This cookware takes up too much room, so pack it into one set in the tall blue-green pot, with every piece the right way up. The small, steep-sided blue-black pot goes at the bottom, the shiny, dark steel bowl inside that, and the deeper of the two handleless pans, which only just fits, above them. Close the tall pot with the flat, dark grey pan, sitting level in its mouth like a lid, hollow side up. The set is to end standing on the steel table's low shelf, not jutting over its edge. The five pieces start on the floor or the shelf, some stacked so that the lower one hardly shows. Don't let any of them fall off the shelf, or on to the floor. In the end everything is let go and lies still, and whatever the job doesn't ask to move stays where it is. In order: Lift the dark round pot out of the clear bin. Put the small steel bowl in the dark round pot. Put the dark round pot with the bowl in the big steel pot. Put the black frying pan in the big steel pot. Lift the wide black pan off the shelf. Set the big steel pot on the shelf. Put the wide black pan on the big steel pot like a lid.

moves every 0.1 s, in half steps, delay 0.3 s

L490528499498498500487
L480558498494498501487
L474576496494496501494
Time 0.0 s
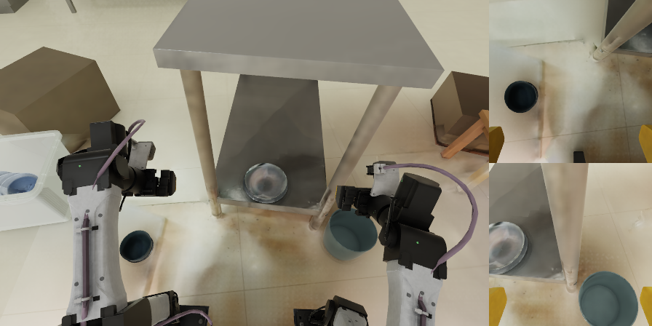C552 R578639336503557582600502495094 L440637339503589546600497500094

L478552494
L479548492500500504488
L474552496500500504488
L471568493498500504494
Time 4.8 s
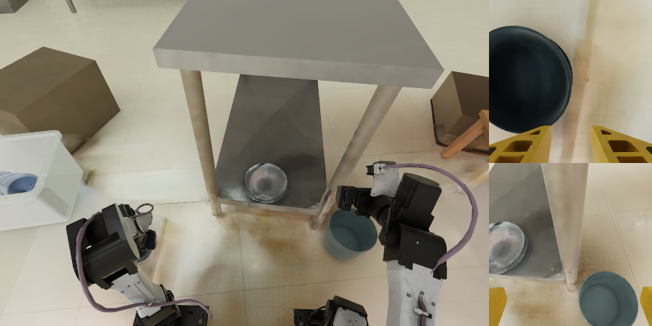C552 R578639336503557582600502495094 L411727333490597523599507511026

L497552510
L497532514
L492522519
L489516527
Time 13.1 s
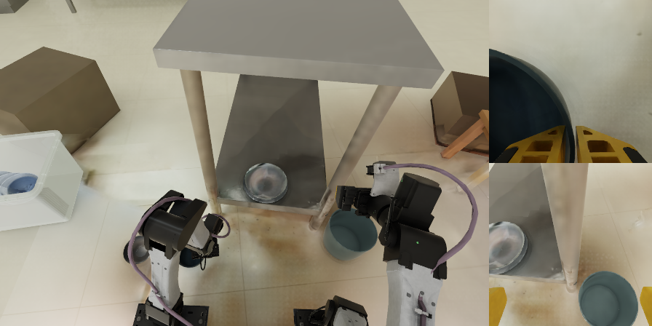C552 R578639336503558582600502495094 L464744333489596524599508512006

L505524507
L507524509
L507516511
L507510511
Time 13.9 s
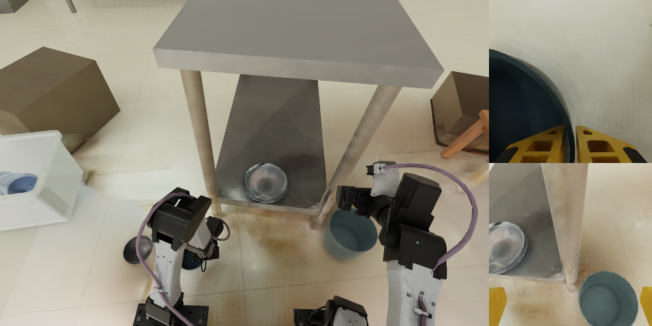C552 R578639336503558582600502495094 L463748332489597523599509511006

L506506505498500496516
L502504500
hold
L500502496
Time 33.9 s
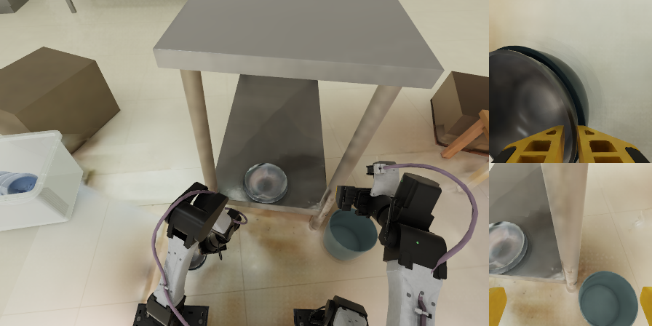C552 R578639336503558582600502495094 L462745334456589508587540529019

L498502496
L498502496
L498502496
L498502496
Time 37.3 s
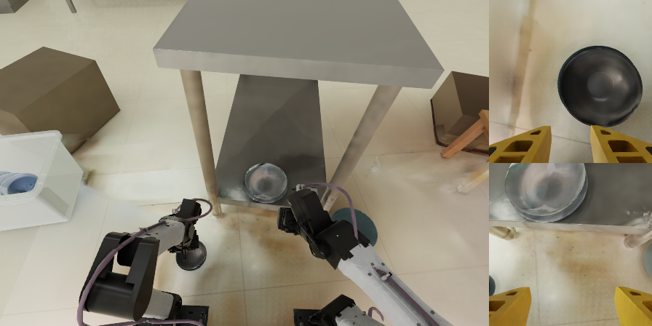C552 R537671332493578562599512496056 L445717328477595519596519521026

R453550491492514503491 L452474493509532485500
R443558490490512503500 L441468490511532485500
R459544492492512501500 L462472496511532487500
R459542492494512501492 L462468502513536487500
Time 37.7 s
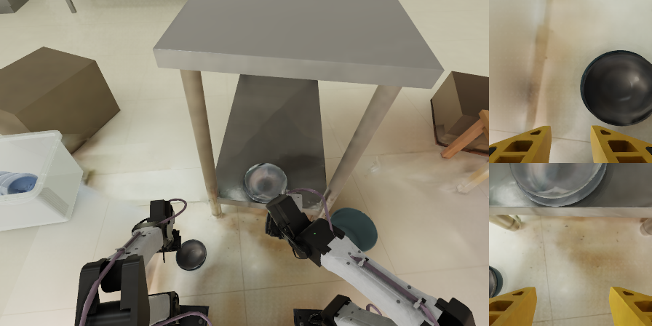C552 R528679331493581558599514493048 L433712327485596524598512516026

R448542493496512504492 L449460509519536488500
R436548494493512505500 L432450514523534490500
R452532497496512504500 L450456517521532492500
R446526501497512506491 L478468522518528496500
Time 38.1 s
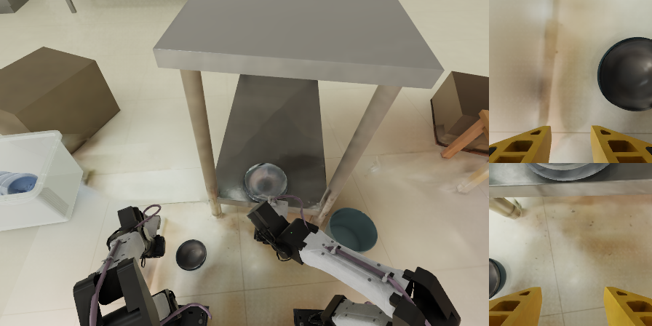C552 R519688329494585552599513490041 L424711322494596526600503509026

R436524502499510508491 L496476524514522499500
R426536499497510508500 L498480520512514499500
R444528499497510506500 L496480518510508501500
R442528498497510506500 L494480518508506501500
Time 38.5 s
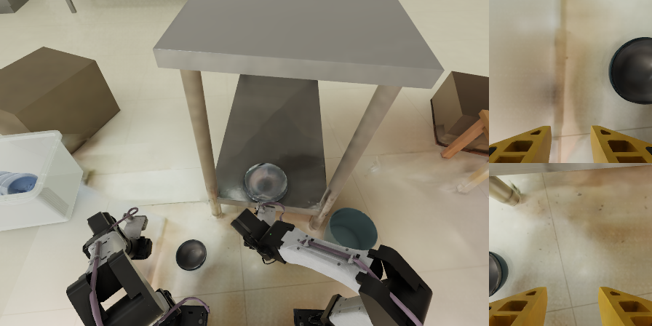C552 R511697327496588547598512486033 L417707322502595532600499499026

R434532498495510508500 L494482516508504501500
R422542495495510508500 L495484514506504501500
R440532494495508508500 L495490508
R438532492495508508500 L497492506
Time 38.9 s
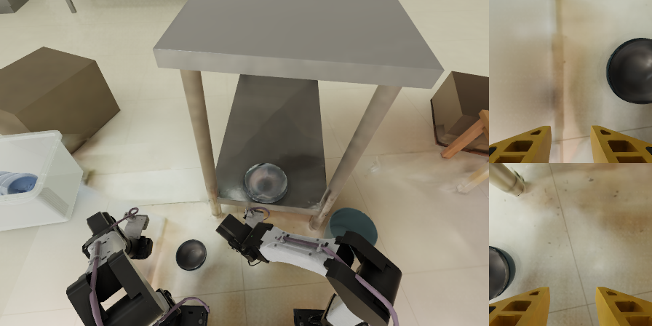C552 R502704326496590543598512482031 L417706323503594534600498496026

R431534491493508509500
R419546488491508509500
R439538488493508507500
R439538488493508507500
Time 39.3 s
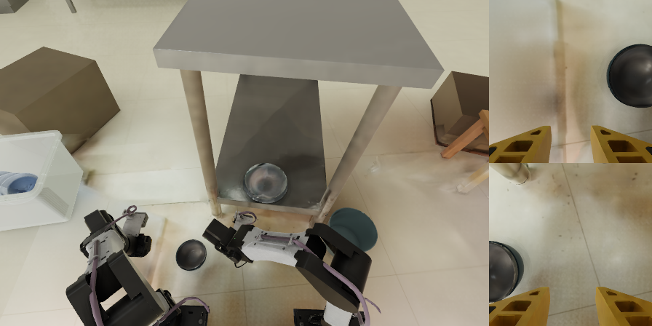C552 R492712325496592540597513478031 L417705324503593536600499494026

R431540489493508507500
R423546489491508507500
R439540486493506507500
R447534487493506507500
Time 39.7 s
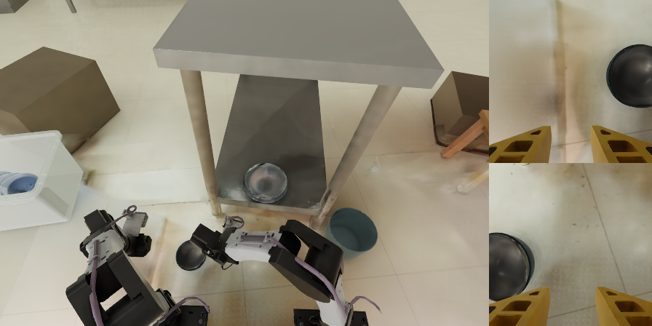C552 R484719323496593536596513475031 L417704324503593536600499494026

R451528489495506506500
R451526491495504506500
R459524488496504504500
R467522489
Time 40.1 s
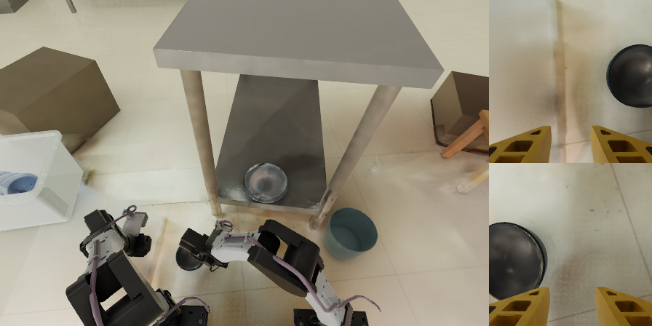C552 R474726322495595532595515471031 L417704324503593536600499494026

R473518489
R477516490498502502500
R479514490
R479514492496502502500
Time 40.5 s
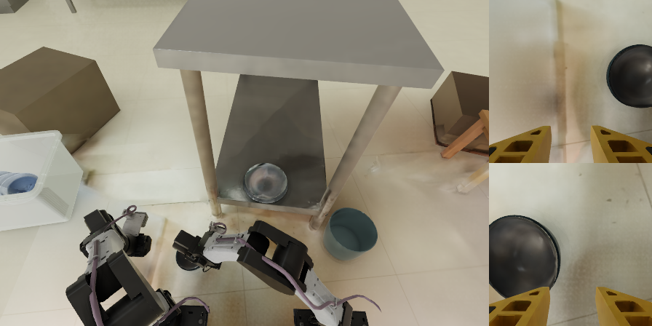C552 R470729321494595531594516470031 L417704324503593536600499494026

R477516490
R481514490
R487510491
R491506491
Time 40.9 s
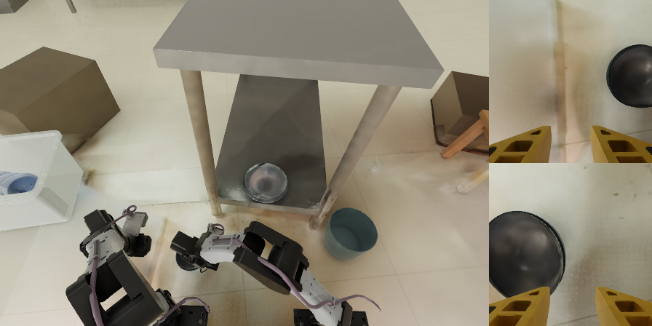C552 R467731321493595529594516469031 L417704324503593536600499494026

R491504491
R493504491
R493504491
R495504493
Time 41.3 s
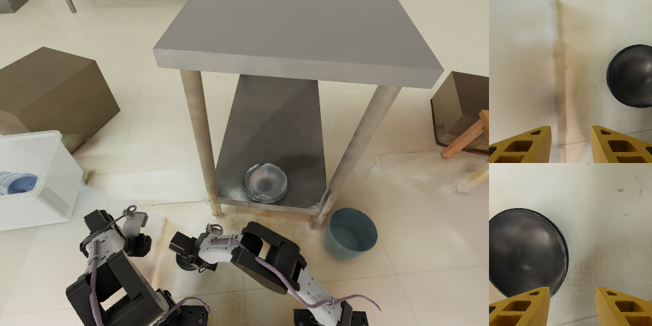C552 R466732321493596529593516468031 L417704324503593536600499494026

R496504498
hold
hold
hold
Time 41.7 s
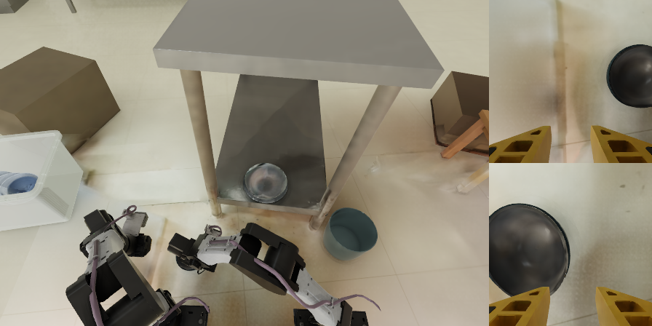C552 R466732320493596528594516468031 L417704324503593536600499494026

hold
R494524503
R489548507
R487564509
R489560509
R489538511
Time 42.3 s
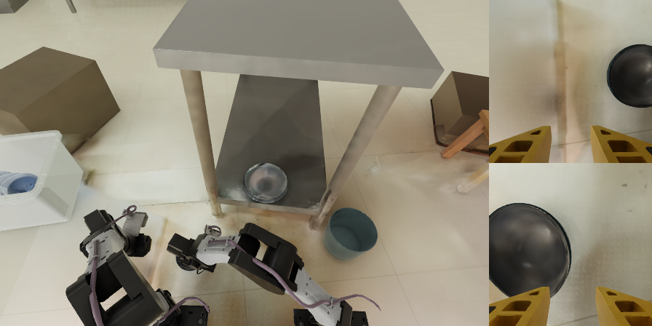C552 R465734320493596528593516468031 L417704324503593536600499494026

R489526515
R488522517
R490522517
R497516514
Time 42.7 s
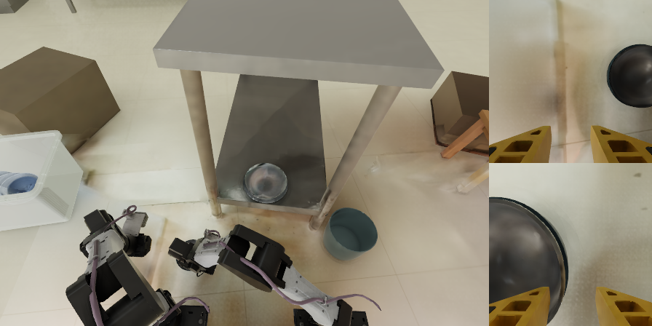C552 R464744321495596528594514468031 L417704324503593536600499494026

R499514514
R496512518
R496514518
R498516518
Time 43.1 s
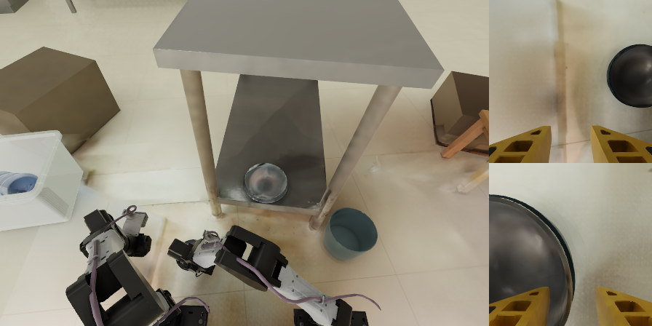C552 R462748321495596528594515468031 L417704324503593536600499494026

R498516518
R500512516
R501506514
R503502512
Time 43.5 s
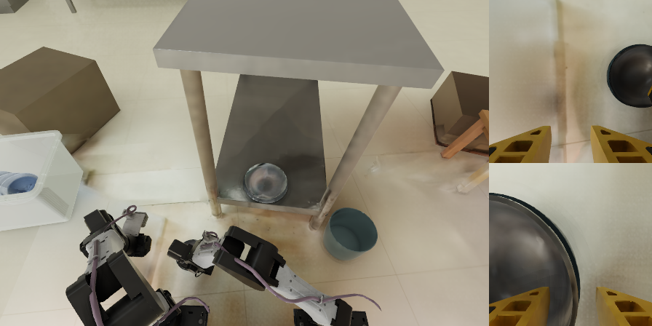C552 R461750322494596528594515468031 L417704324503593536600499494026

R501500514
R503500512
R503500512
R503500510
R504502504
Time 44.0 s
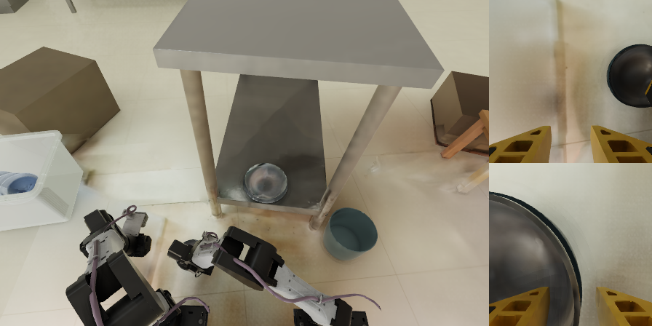C552 R461751322494596528594515468031 L417704324503593536600499494026

hold
hold
hold
hold
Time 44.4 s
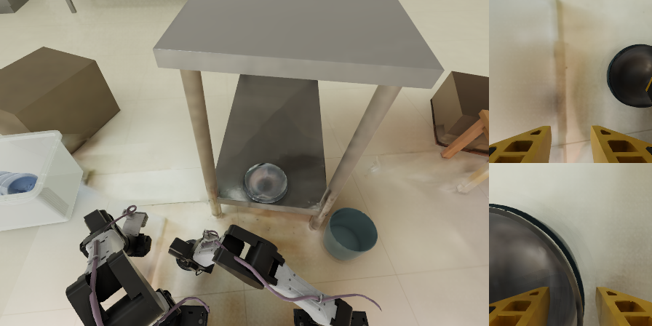C552 R461751324493596529594516469031 L417704324503593536600499494026

R502502498500500500469
R502502498500500500469
R504502498500500498490
R506502499498500498491
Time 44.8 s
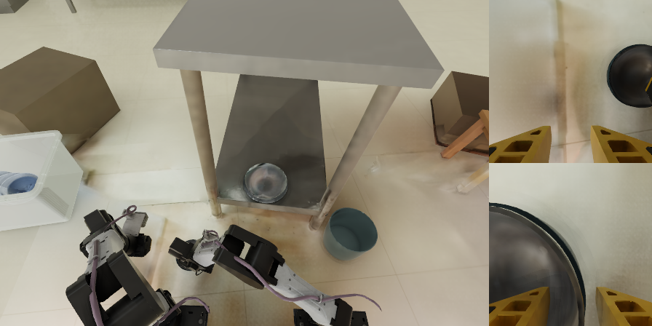C552 R461751324493596529594516469021 L417704324503593536600499494026

R504502498500500498491
R506468497
R508432497
R538400498498502498491
R558374500498502502491
R556374507501504508491
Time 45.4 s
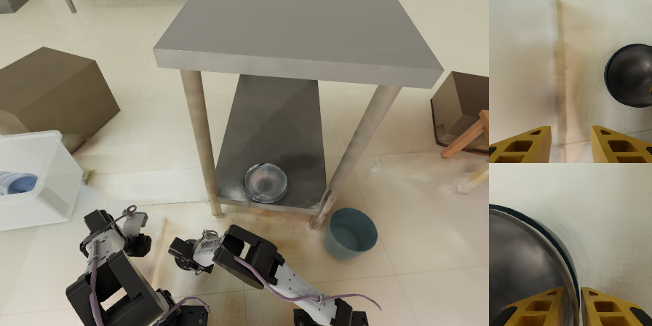C552 R461750323494596528594515469010 L417704324503593536600499494026

R545384516503504512491
R547402511503502512491
R536428505501500508491
R542436502501500506491
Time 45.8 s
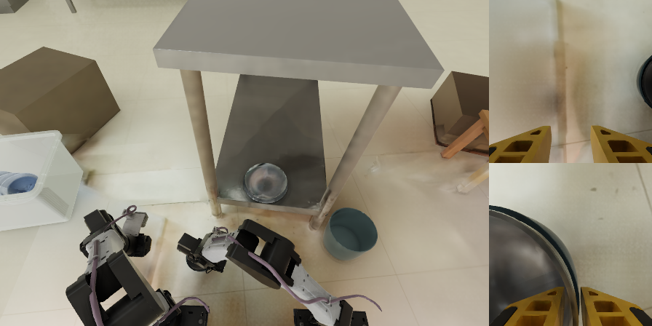C552 R475739321500597523594508467010 L417704324503593536600499494026

R546434502501500508491
R558428502501500508491
R539434508503500510491
R539438508503500510491
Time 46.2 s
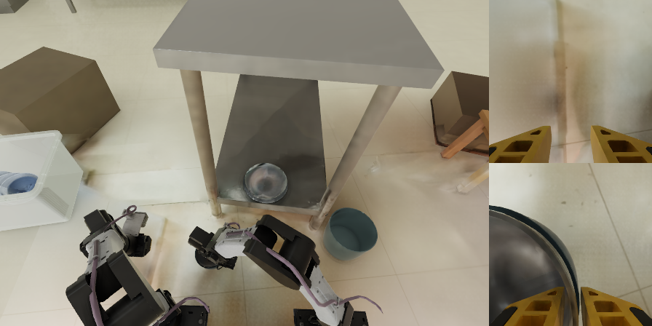C552 R485732320502598521594506466010 L417704324503593536600499494026

R550444503501500508491
R562442498501500506491
R546446504503500506491
R546448504503500508491
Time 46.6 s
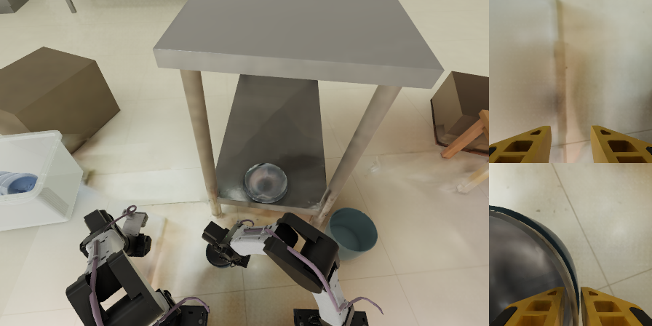C552 R495727320502598519593505464010 L417704324503593536600499494026

R552450503503500508491
R566450498501500506491
R548456503503500506491
R548458503503498506491
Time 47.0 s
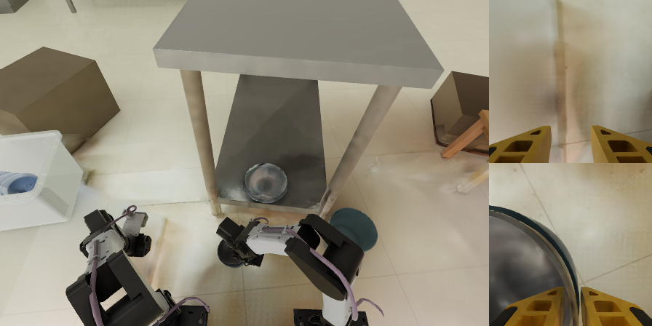C552 R506722319503599517593504463010 L417704324503593536600499494026

R556458501503498506491
R569454497503498506491
R550462501503498506491
R548464503503498506491
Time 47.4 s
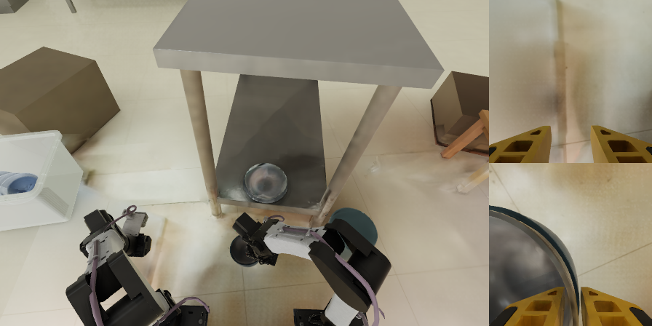C552 R519717318503599515592503461010 L417704324503593536600499494026

R556466499
R571462497504498504491
R552466499504498504491
R550468503506496505491
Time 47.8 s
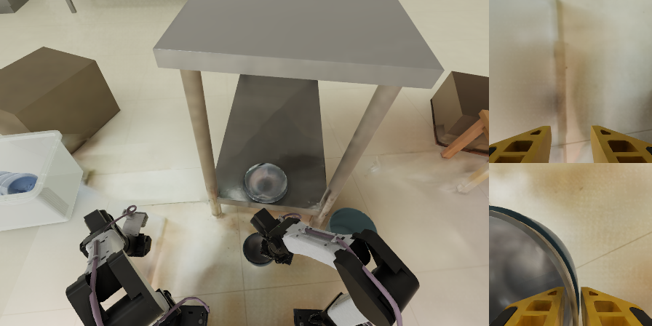C552 R529714317503599514591502459010 L417704324503593536600499494026

R558470502504498504491
R571468497504498502491
R552474499506496503491
R552474501506496503491
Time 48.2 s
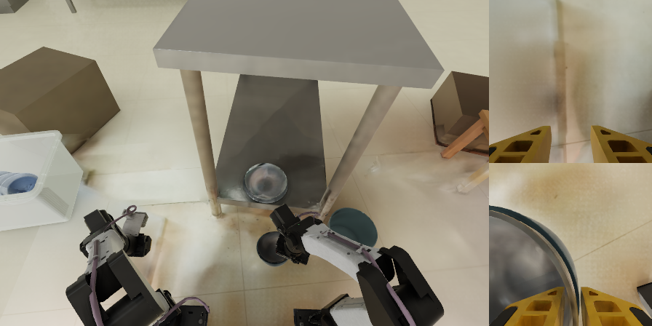C552 R541710316504599512590501457010 L417704324503593536600499494026

R560472502506496503491
R574470499504498500491
R554474501506494501491
R554476503506494501491
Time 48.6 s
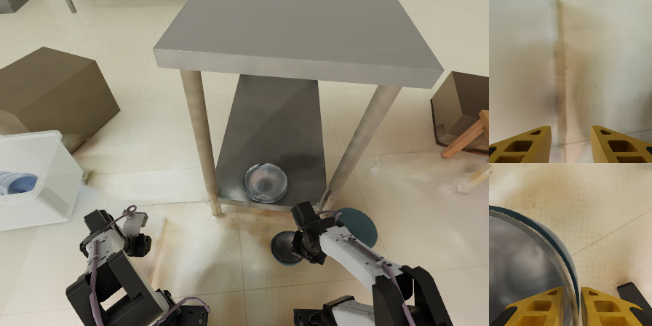C552 R552707315505599511589500454010 L417704324503593536600499494026

R562474506508496501491
R574472507508498499491
R553472509508494499491
R555470517510494497491
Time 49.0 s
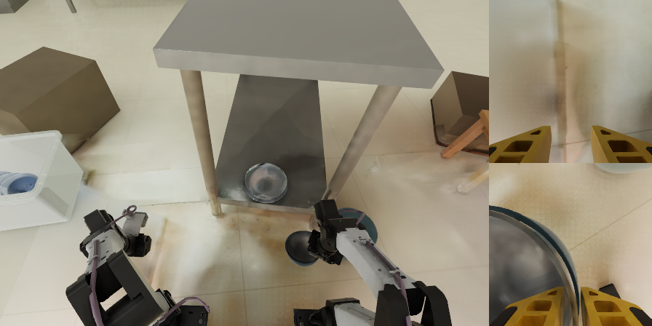C552 R564705314506599509587499451010 L417704324503593536600499494026

R566466526512496497491
R579462532513500495491
R561466532513496495491
R561470536511496495491
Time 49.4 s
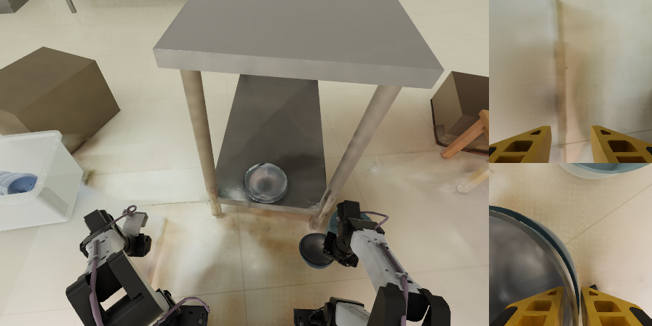C552 R575704312507599507585497448010 L417704324503593536600499494026

R570472545513500493491
R583472552513504491491
R564472546513502491491
R561478552511504491491
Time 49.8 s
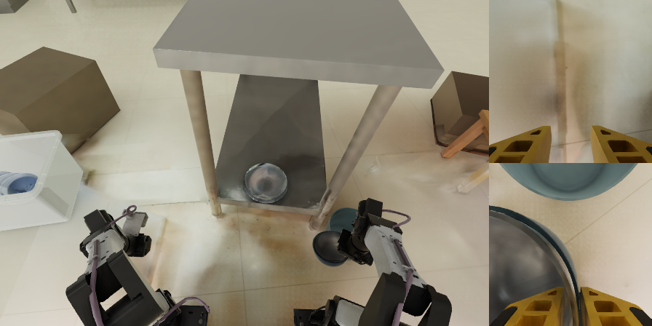C552 R586703314509599507584496445010 L417704324503593536600499494026

R564480562513506489491
R571482573513510489491
R561478560511510489491
R551480557511510489491
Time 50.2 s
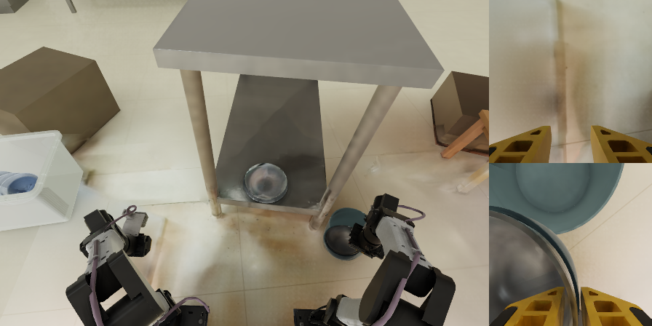C552 R596703319511599508582496442010 L417704324503593536600499494026

R543480554511510489491
R541480556511512489491
R535478550511512491491
R532478545513512491491
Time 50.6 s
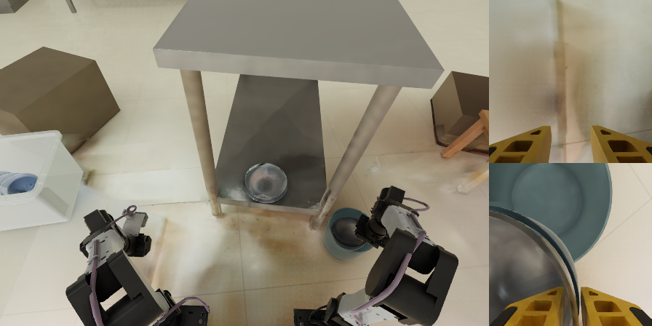C552 R603704327514599509580494440010 L417704324503593536600499494026

R528476541513512491491
R526476539513510491491
R527476537511510491491
R526474539511510491491
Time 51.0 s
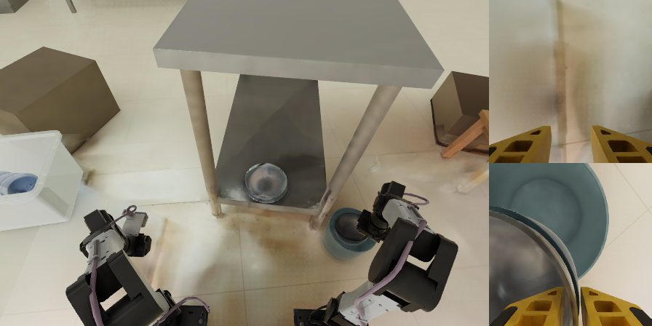C552 R607706331516598509578493437010 L417704324503593536600499494026

R526474539511510491491
R523474536513510493491
R517474530513508493491
R513472527511506493491
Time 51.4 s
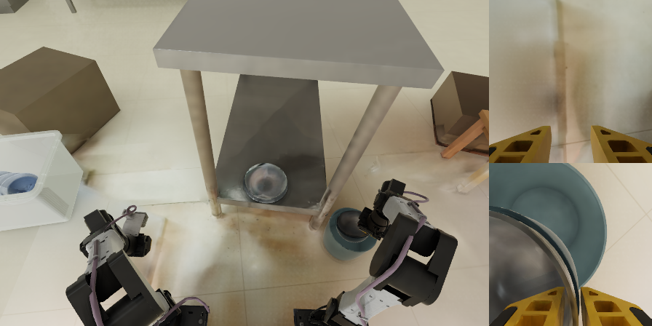C552 R609706334517598508576492436010 L417704324503593536600499494026

R514472525511506493491
R514472525511506493491
R512472525511504495491
R510476521509504495491
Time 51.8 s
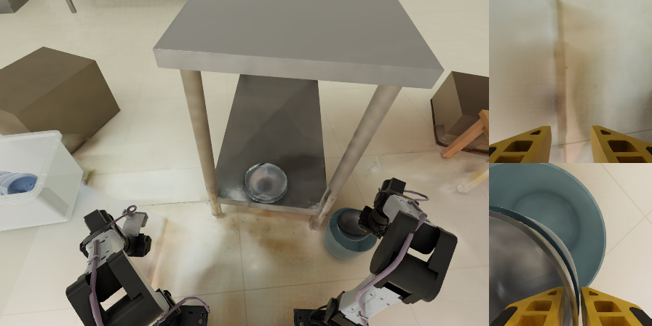C552 R610706335518598509575492434010 L417704324503593536600499494026

R505484513506502497491
R501490506
R500492504
R500492504
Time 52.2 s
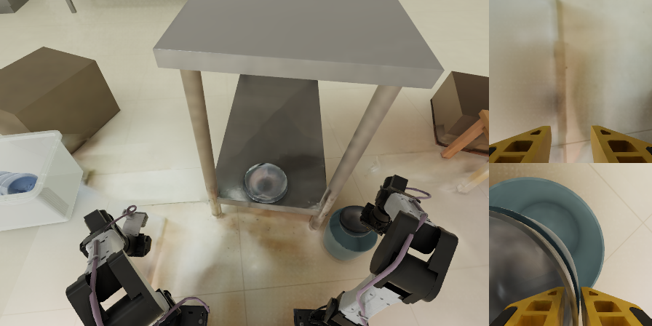C552 R611704337520597511574493433010 L417704324503593536600499494026

R500492504
R502492504
R502494502
R502494502
R502494500
R500496500
hold
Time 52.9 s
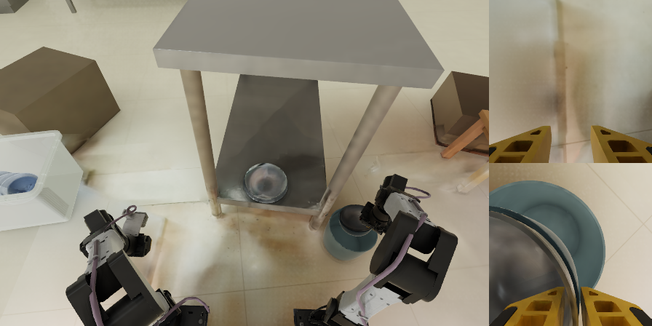C552 R611704338520597512573493432010 L417704324503593536600499494026

hold
hold
R500526500496500498491
R502550502495500493491
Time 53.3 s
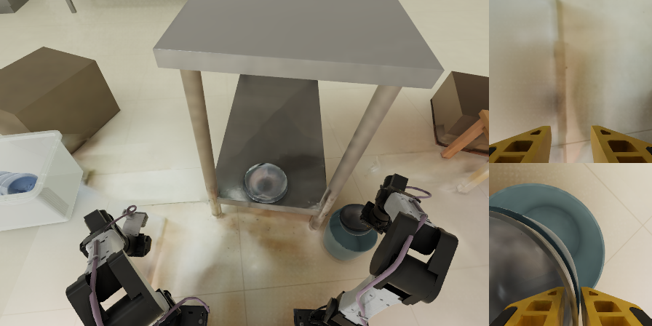C552 R611703338521597513573493432010 L417704324503593536600499494026

R498574496489500493491
R488604477478502496491
R484618462472502499491
R486612462474502500491
R489600467476504498491
